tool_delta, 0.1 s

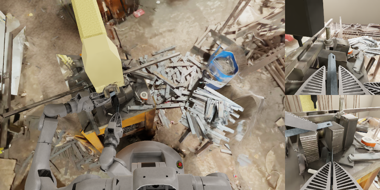R -160 1208 384, 7 47 88, 100 0 -7, 2. L -218 1132 477, 73 49 48, 55 -1 -83, 31. Camera 1241, 0 92 39, 100 0 0

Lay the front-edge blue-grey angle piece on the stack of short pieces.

R504500495500500500498 L499498499500500500503
